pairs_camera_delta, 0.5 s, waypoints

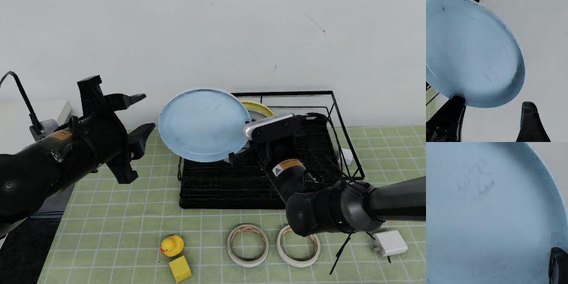R 75 -30 597, -32 -58 75, 94 -30 18, 4. L -108 -41 451, 38 -43 82, -24 -90 -36, 38. Camera 669, -5 -67 -74

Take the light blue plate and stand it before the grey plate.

R: position x=-2 y=-10 z=-5 rotation rx=+1.6 ry=+0.0 rz=+0.9 grip=-4 | L: position x=+3 y=-6 z=-2 rotation rx=+0.0 ry=+0.7 rz=-0.8 grip=-1
